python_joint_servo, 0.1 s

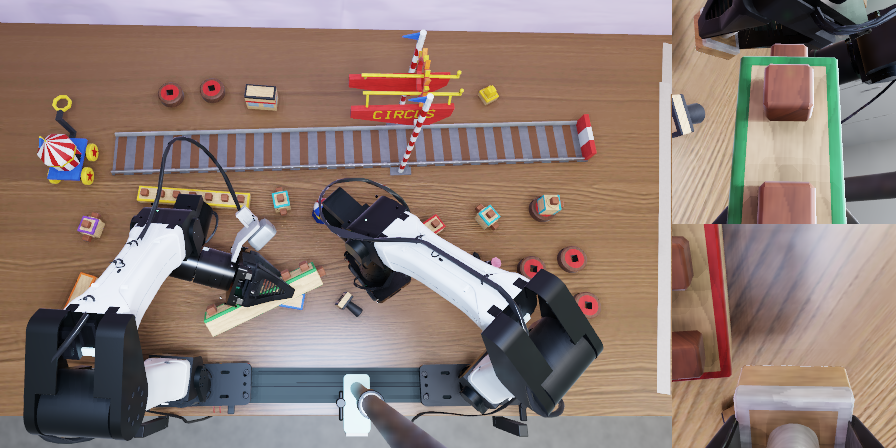R joints 43 98 62 -64 -3 99, 175 -71 76, -15 -8 -99, -81 -57 17, 30. L joints -5 87 41 -68 68 52, 154 84 155, -20 -92 -34, -52 -19 83, 31. Camera 40 21 912, 28 -2 -96, 0 -100 2
right.servo_j([0.753, 1.706, 1.083, -1.115, -0.048, 1.721])
right.gripper.move(0.030)
left.servo_j([-0.084, 1.513, 0.716, -1.180, 1.185, 0.906])
left.gripper.move(0.031)

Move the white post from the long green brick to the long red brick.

right.servo_j([0.749, 1.694, 1.079, -0.977, -0.006, 1.735])
right.gripper.move(0.000)
left.gripper.move(0.000)
